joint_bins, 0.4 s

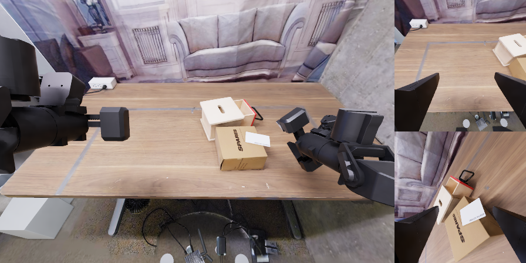R joints -5 82 46 6 -14 54, 423 -246 175, 86 17 -48, -33 -54 -77, 86. L joints 0 70 74 -43 0 1, 356 247 294, 77 -1 -64, -1 -100 -1, 86. Camera 89 22 542, 69 1 -73, 0 -100 -1

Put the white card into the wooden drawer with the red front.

121 141 98 185 112 191 255 128 128 128 128 128 128 255
